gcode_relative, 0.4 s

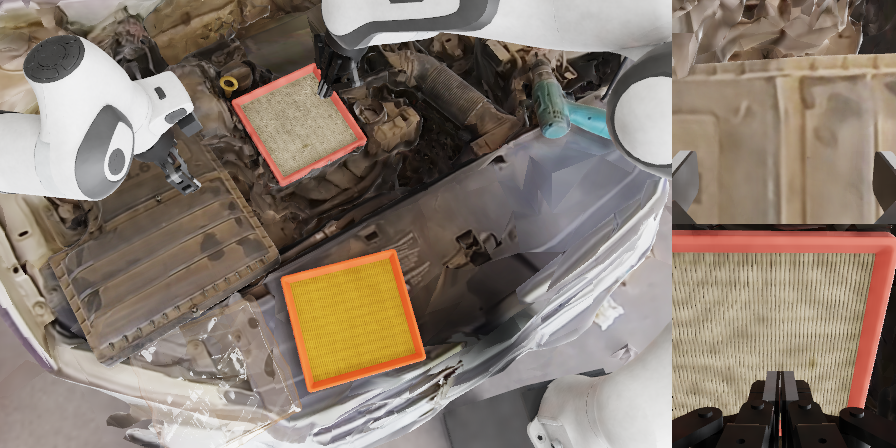R 629 -87 148, -6 34 -94, -94 -34 -6, 1. L 524 183 143, 13 -16 -98, -94 -34 -7, 85. Camera 39 16 896, 39 -8 -92, -20 -98 0

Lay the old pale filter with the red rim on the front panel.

T1 G91 G1 X18.6 Y-26.2 Z-3.0 A0.7 B-0.4 C-0.4 S0.1
T2 G91 G1 X26.8 Y-38.2 Z-4.5 A0.1 B-0.5 C-0.3 S84.9
